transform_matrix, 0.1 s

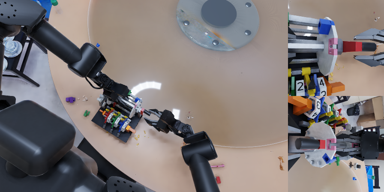R 323 -154 153, -2 87 -49, 100 1 -1, 37. L 323 -3 143, 0 -50 -86, -100 0 0, 25. Camera 162 -221 1010, 26 16 -95, 52 -85 0
right matrix: 0.003 1.000 -0.016 0.323 0.494 0.012 0.870 -0.154 0.870 -0.011 -0.493 0.153; gripper: 0.037
left matrix: 0.002 -1.000 0.004 0.323 -0.864 -0.004 -0.503 -0.003 0.503 -0.002 -0.864 0.143; gripper: 0.025

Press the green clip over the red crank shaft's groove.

right matrix: 0.067 0.993 0.099 0.317 0.489 -0.119 0.864 -0.175 0.870 -0.010 -0.494 0.155; gripper: 0.044
left matrix: -0.002 -1.000 0.002 0.323 -0.864 0.001 -0.504 0.003 0.504 -0.003 -0.864 0.163; gripper: 0.026
